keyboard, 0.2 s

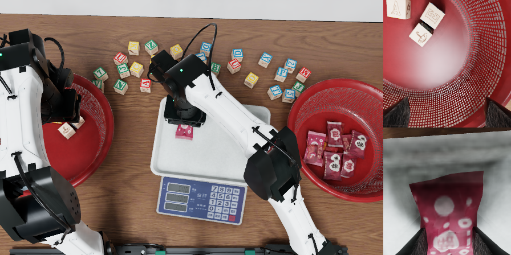R 15 815 320, 1 100 -3, 99 -2 -13, 37. L -276 728 291, 0 100 -1, 100 0 1, 62. Camera 913, 4 94 35, 100 -4 0

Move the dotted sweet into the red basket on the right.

R> d30 r31 s6 x7
